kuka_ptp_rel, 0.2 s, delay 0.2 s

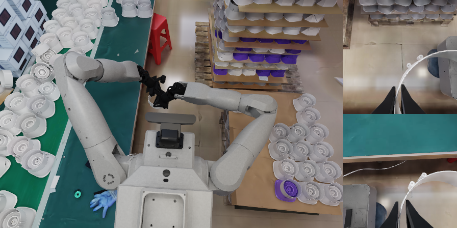R joints -86 -38 96 113 -73 -42 20, 464 110 427, -4 67 -75, 100 -2 -7, 9. L joints -47 155 20 -102 90 -6 37, 571 86 420, -2 -59 -81, -100 2 1, 7. Camera -187 -15 1496, 49 2 -87, 5 -100 1

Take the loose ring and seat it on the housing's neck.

R: PTP_REL {A1 -0.01, A2 0.00, A3 0.00, A4 0.00, A5 0.05, A6 0.00, A7 -0.09}
R: GRIP(0.0)
L: PTP_REL {A1 -0.04, A2 0.07, A3 0.05, A4 0.14, A5 0.16, A6 0.14, A7 0.04}
L: GRIP(36.3)
